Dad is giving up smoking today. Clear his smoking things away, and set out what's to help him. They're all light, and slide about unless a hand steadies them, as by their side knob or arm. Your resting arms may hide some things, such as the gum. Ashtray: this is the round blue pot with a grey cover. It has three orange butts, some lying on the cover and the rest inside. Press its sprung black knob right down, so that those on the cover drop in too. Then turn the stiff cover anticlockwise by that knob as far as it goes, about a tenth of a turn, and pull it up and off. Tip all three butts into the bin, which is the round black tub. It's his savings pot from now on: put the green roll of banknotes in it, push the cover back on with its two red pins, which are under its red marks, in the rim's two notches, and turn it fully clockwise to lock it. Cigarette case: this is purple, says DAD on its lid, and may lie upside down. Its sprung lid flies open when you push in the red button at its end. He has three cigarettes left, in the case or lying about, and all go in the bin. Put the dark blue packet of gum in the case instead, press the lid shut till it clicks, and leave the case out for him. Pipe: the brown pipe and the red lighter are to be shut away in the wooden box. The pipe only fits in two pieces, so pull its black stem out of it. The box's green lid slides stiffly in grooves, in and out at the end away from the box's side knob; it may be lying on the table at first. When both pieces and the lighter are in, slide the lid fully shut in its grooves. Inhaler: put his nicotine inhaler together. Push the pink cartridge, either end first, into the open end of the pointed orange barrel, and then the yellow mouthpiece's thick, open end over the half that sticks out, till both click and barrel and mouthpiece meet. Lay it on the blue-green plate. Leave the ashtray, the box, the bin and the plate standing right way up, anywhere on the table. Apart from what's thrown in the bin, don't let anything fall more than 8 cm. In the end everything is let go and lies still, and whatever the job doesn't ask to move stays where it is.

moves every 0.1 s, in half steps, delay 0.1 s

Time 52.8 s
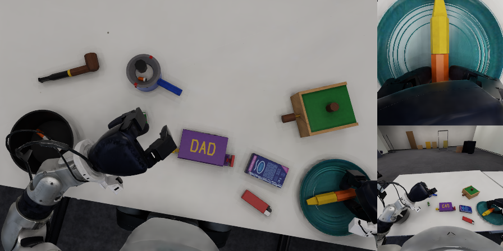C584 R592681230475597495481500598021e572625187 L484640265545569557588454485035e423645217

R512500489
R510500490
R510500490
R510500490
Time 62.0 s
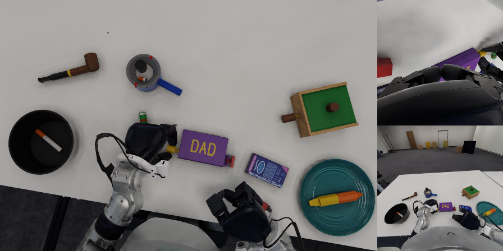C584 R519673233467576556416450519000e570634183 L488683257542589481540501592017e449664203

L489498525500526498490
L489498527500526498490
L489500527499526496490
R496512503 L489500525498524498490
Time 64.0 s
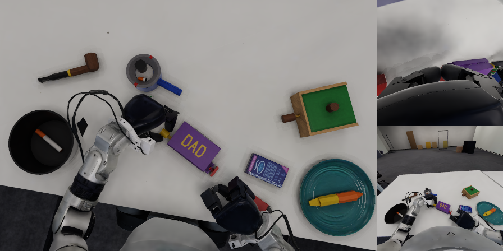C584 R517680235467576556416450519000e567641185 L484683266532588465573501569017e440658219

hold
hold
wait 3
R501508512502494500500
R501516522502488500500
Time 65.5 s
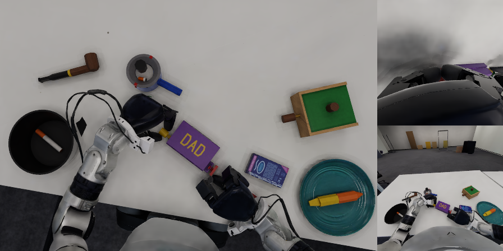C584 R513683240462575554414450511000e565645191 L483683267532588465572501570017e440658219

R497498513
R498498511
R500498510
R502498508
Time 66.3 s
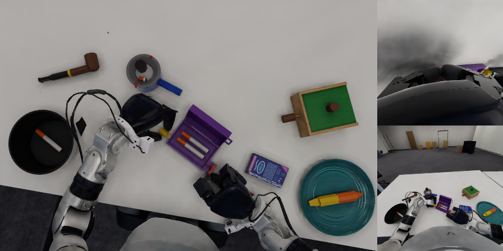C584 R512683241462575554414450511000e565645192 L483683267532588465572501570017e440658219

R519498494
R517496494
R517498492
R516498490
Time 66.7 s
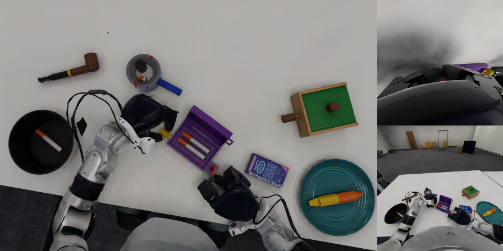C584 R515683240463576554414450511000e566644191 L484683267532588465572501569017e440658219

R516498490
R516498490
R511498492
R505498495
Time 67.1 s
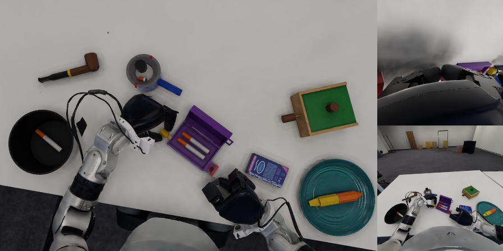C584 R517683238463575554414450511000e567643189 L484683267532588465572501569017e440658219

R504498497
R504500499
hold
hold
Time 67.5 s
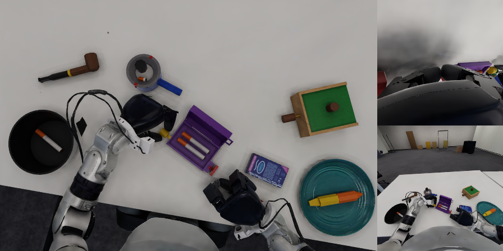C584 R518683238463575554414450511000e567642189 L484683267532588465572501569017e440658219

hold
hold
hold
R504474497500498500540 L500498502500500500540
R509450496500498500540 L500500502500500500540
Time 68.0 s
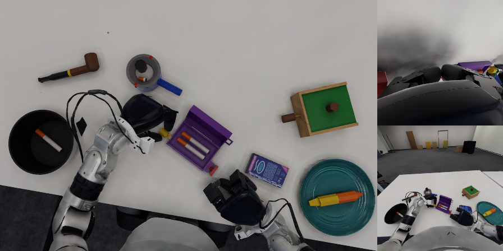C584 R518682238463575554414450512002e567642189 L483683267532588465572501569018e440658219

R508452498500498500540 L500500502500500500535
R498466500500498502540 L500498502502500500523
R496486501500498502540 L501470504502500500516
R498494502500500500535 L499440506502500500511
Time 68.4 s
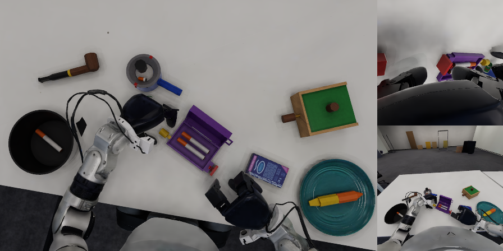C584 R519676237462575554414449511039e569637187 L483683267532588465572502569044e440657220

R503486504498504500525 L502418508502498502508
R505476505496508503517 L506412507502498502507
R505476505496508503511 L507432505500498502506
R508458507493516504508 L511428504501496504506
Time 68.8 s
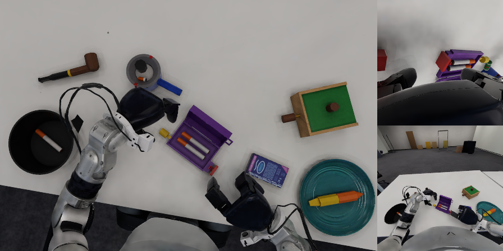C584 R520673237463576553415449514061e570634186 L484670268530589466572501569048e440655224

R514438507489524504507 L517418505504494507505
R518426508483532508506 L534420507509492512505
R514428509482536512505 L548438506508490519505
R516450509480538512505 L563468509509488525505
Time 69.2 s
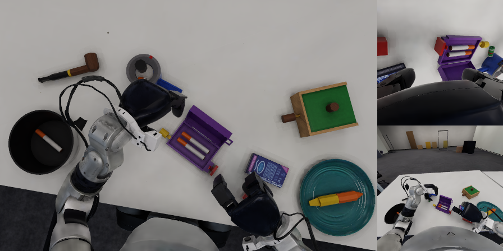C584 R523664238469580551420449531064e571627183 L489656269527592470571502570049e445652232

R516466509480538512505 L570486514512484530505
R512484508488526509500 L549502510509488523505
R516492507487526507500 L548520512509486525505
R520498506483530508500 L554530515512486526505
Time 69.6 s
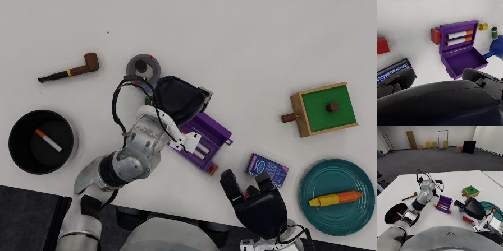C584 R525658239473583549431448551064e572623181 L500653271515596477566507574049e455647239

R515500505487524505500 L543524511510490520505
R515500505487524505500 L531538512510490518505
R517500505485526505500 L532552514510490516505
R513498503487524507500 L533550511509492514505
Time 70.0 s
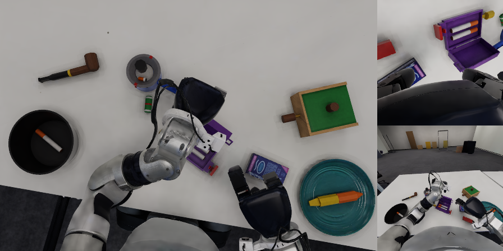C584 R528659240477587544442451565064e571625181 L508658272505598482562511578049e462646239

R515496505487528507500 L514530509508496511505
R512488510488530509500 L502508508507498505505
R523466524496534503500 L501500504505498503505
R532460528497534496500 L501500504502498502505
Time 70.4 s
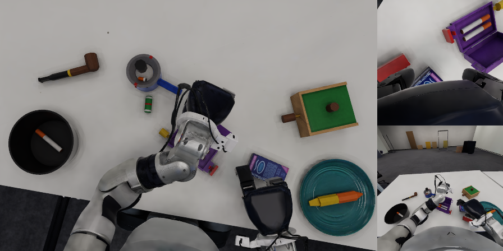C584 R531663239477591533460460583064e568636175 L511663272501599485560512579049e466647238

R530474516490536500500 L499500504502498502505
R531482510486538501500 L500498502502500502505
R530488506482538502500 L500498502502500502505
R529492504480540504500 L500498502502500502505
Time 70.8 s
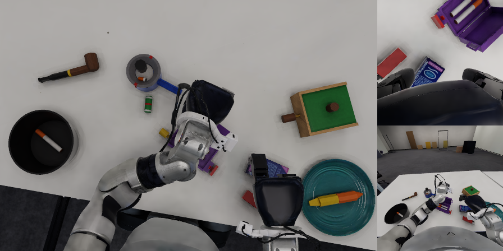C584 R535659242481594530480467592064e559651175 L511663273500599485559512580049e466647238

R525496503481540506500 L500498502502500500505
R523500503479540508500 L500498500500500500505
R525510503477540509500 L502498500500500500505
R527518502477540509500 L502498500500500500505
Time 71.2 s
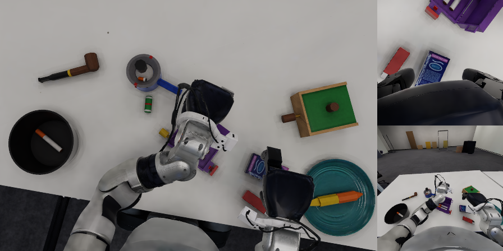C584 R539658243483596522502478598064e556656183 L510663273500599486559511580049e466647238

R527540502479540508500e466526522 L500500500500500500505
R524550505481538506500e463526510 L500502500500500500505
R519544504486528503500 L500502500500500500505
R517536505490522500500 L500500500500500500505
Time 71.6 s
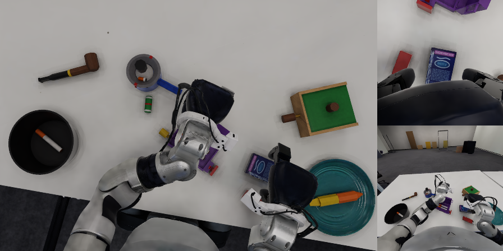C584 R543665243480597513524492597064e551660187 L510663273500599486559511580049e466647238

R511532504492516502500 L500500500500500500505
R509530504494514501500 L500500500500500500505
R507524503496512501500 L500502500500500500505
R504520501498510500500 L500502500500500500505
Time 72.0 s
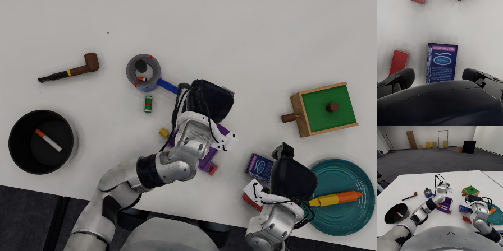C584 R545671244480598509533498594064e549661187 L510663273500599486559511580049e466647238

R502516502498508500500 L500500500500500500505
R503516504498506498500 L500500498500500500505
R503516504498506498500 L500500498500500500505
R503514504498506498500 L500500498500500500505
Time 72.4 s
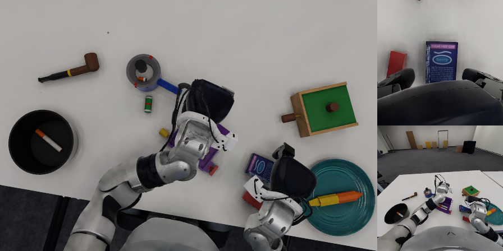C584 R546674244479598508538500593064e548662187 L510663273500599487559511580049e466647238

R500508502 L500502500498500500505
L500502500498500500505
L500502500498500500505
L500500500500500498505
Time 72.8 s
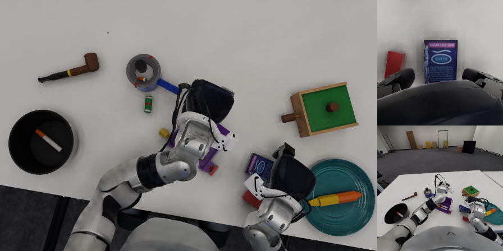C584 R546675244479598507540502592064e547662187 L510663273499599486559511580049e466647238

L500500500500500498505
L500500500500500498505
L500498500500500500505
L500498500500500500505
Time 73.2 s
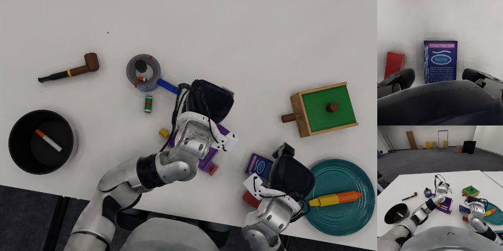C584 R546675244480598507540501592065e547663187 L510663273500599486559511580049e466647238

L500500500500500500505
R502514500 L500514498500500500505
R504526497 L501528496500500500505
R501532496 L501532494500500500505
R497530496 L501528494500502500505
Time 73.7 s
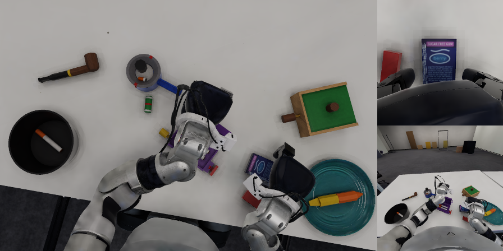C584 R547678244482598508540500592065e547663186 L510666273500599486559511580049e466648237

R496526499 L501524496500500500505
R496524499 L501522496500500502505
R498518498 L502516498500500502505
R497510496 L502514498500502502505
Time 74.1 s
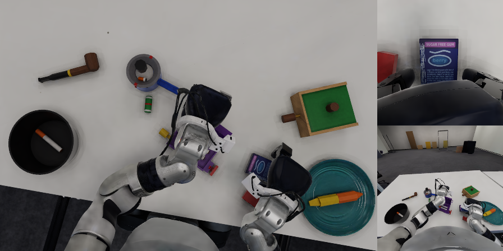C584 R547681244481598509540500592065e545663185 L510670272501599486559511580049e465650235

R497506496 L502516498500502500505
R497504496 L501520494500502500505
R497504496 L501518494500500502505
R497504496 L503512495500500502505
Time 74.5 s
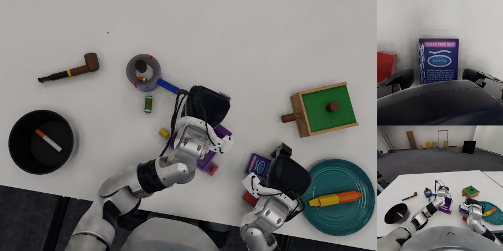C584 R547682244481598508540500592065e545663185 L510672272501599486559511580049e465651234

R498502498 L502506498500500502505
L500504500500500502505
L500502500500500502505
R498502498500500502460 L500502500500500502460
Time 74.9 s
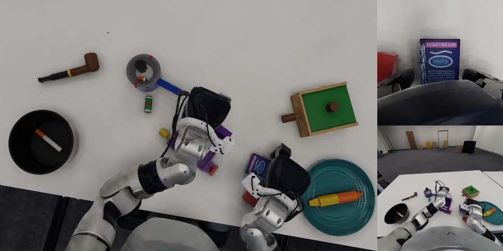C584 R546682244480598508540501592065e545663184 L510673272501599486559511580049e465651234

R500500500500502502460 L502502498500502502460
R500500500500502500460 L502502498500502502460
R500498502500500500460 L500500500500502500474
R500498502500500500460 L500500500500500500487
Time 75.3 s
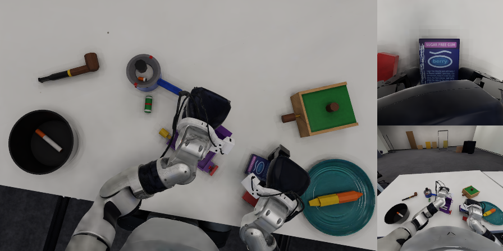C584 R546683243479598508540501592050e545663184 L510673272500599486559512580010e465651234

R502498502500500500460
R502498502
hold
hold
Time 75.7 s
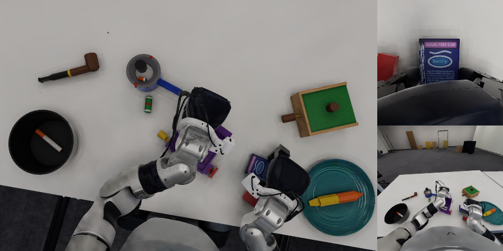C584 R546682244479598508540501591049e546663185 L510673272500599486559512580003e465651234

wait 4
R500480502499496494490 L488466501502498498500
R501458504498490490490 L476434501
R504456509501484484490 L460418504503496493500
R502472510499480484490 L448426505502494489500
R502484510497482484490 L446436503500494490500
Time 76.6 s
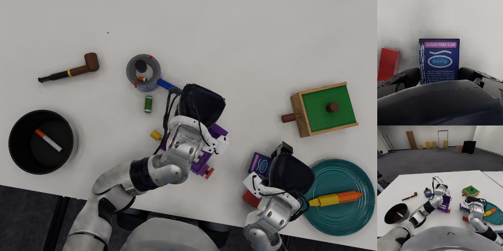C584 R547677245485599506535500594049e548662187 L506664272502599485558511581003e462649237

R500490510497480484490 L443440502500494490500
R498494511496478482490 L439444501498494488500
R501496512498476482490 L437442503499494488500
R500496510499482488490 L455460501500496490500
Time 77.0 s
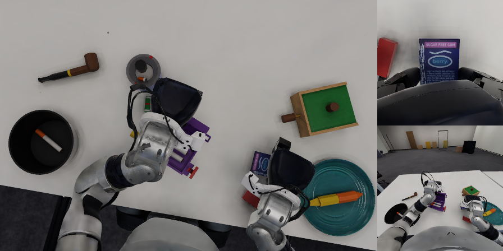C584 R548675247495600503523499597049e551660188 L495654272508599486554508584003e454647239

R500496510498484488490 L455462499498496490500
R501496512497482486490 L447458501498494490500
R503496514496478480490 L431450504498492490500
R502498508497484486490 L453462502498496492500e456474503
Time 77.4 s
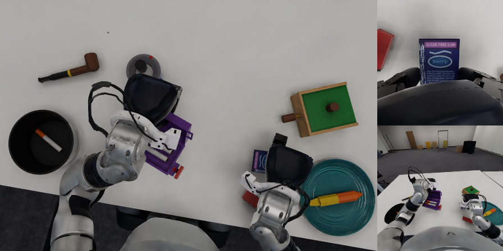C584 R548674249503600501513498599049e554658189 L486647273514598486552505586003e447644239

R502498508497484486490 L449468501498494490500e451474498
R502496512499482486490 L441466500498492488500
R505494513498478482490 L429458503499490486500
R502496510498484488490 L452470504499494488500
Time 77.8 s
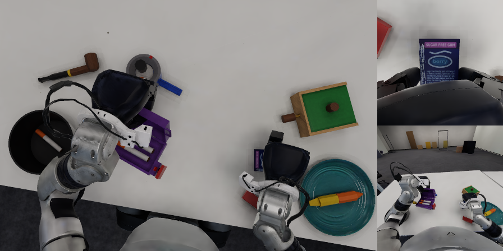C584 R549673250512599500502499600049e556656190 L476641273519597486548503588003e439641238

R502496510498484488490 L447480503499494488500
R504496511498480488490 L435488503499492486500e448490466
R507494513497476484490 L415484506501488484500e438488456
R504496509496484491490 L444484504501492485500
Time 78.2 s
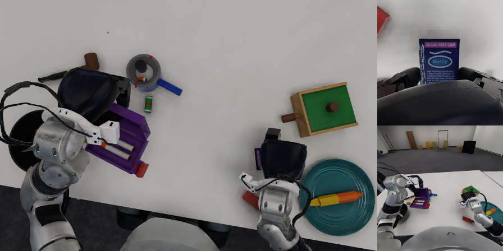C584 R549673252520598500490502600049e558654191 L465638274526596486543501590003e432640234

R502496510496484491490 L446486503501492484500
R502496510498482488490 L431490504501488484500
R504494511497478484490 L413494504500484482500
R504494509498484490490 L438490505503488485500
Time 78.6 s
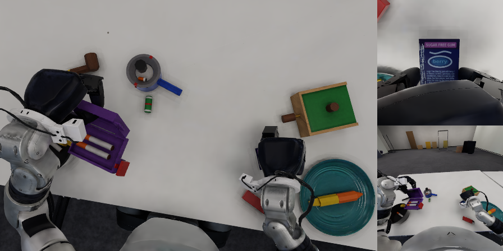C584 R550672253528596501480505598049e561651192 L455638274535593487537499593003e426640228

R504494511496482489490 L438488505503488485500
R505494513496478489490 L427490505502486481500
R507492513497476484490 L417492503500482480500
R507494513495474485490 L415490504501480475500
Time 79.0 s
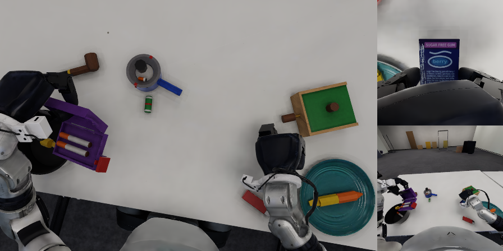C584 R550671255535594502468510594049e563648193 L443638274546588490529496596003e423641224

R505492515495472485490 L413490504502478473500
R507492513493478487490 L427492503503482475500
R506492511491474488490 L429490503502478473500
R506490511489468486490 L429490501502476469500
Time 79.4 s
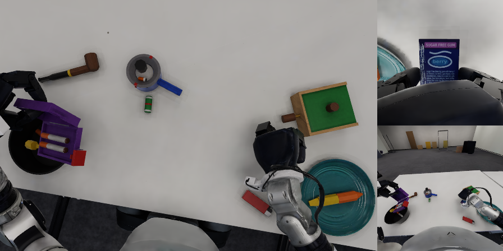C584 R551670257543590505455517588049e565644194 L430638275559580496516493598003e421641221

R509488512485464485490 L428490499501470465500
R508490511483462485490 L434490499500470463500
R508490509481462488490 L447490499500470463500
R508490507481464488490 L455490499500470463500
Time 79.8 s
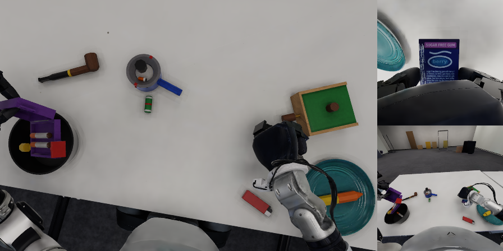C584 R552668259551585508439529574049e567639197 L419638276574567507497493600003e421641220

R507488505480464490490 L467490499500470463500
R509488502476466493490 L475494497500470461500
R510488498473468498490 L481500498500470461500
R507488494469468500490 L483504497500470463500
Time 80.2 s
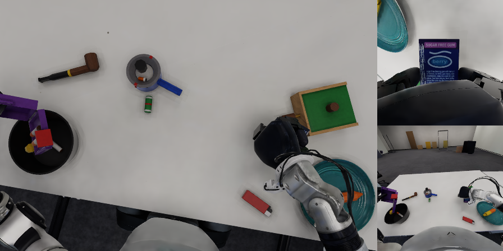C584 R553666260556582510427543554049e569633201 L414638276585549521478497597003e421642219

R508486490466470505490 L487508497501472465500
R505484487465472509490 L487512495501474467500
R500486482465476518490 L486514493507480466500
R499484478466480522490 L482514492513486465500
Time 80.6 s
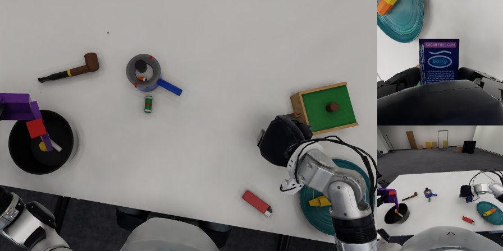C584 R555664259555584504420551531049e568627206 L413641276589528535462504592003e424647219

R499482474467486527490 L481514488520494461500e507516486
R498480470468488533490 L479512486524498460500e503510487
R495478468471494539490 L481508486527502462500
R493478469476496540490 L481504488527502464500
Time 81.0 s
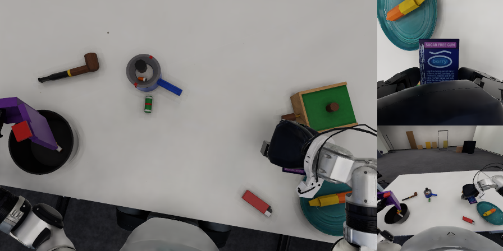C584 R556662254544589491412545513049e567623210 L410646274591503542458506590003e427650217

R492482479484498532490 L488496492521502475500
R493484485490500529490 L491490494518502480500
R492482489494502528490 L492488493517502484500
R494482489496502528490 L491490494517502482500
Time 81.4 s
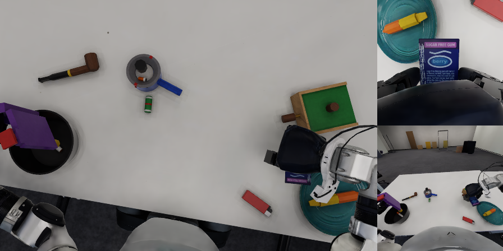C584 R556660249530593480406532508049e566621212 L408648273589483543457504590003e428650217

R492482489495502526490 L492490493517502484500
R497486495497502517490 L495488495514502489500
R501492496498504509490 L490486492517502484500
L488488490521502475500
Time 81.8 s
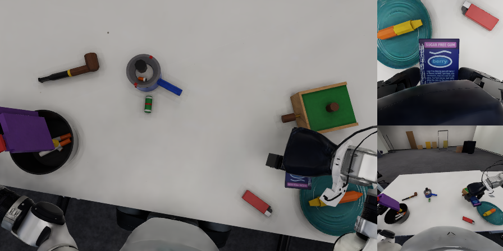C584 R556658247520595477403522507049e565618213 L407648272586472541458502591003e428650218

R499494504 L488488492520502477500
R496490509505502505490 L491486494514500489500
R496490509505502505490 L493484495508500500500
R495492507 L495484497507500503500
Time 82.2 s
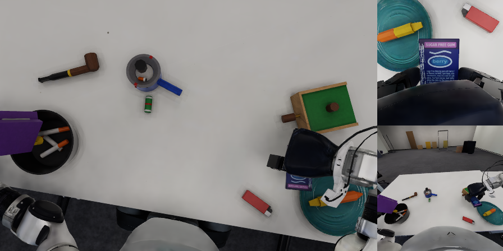C584 R556658247519595476403521508049e565618213 L406649272582458539458502591003e428650219

R495494505 L495484497507500503500
R495496503 L495484497507500503500
L498490498
L500494498
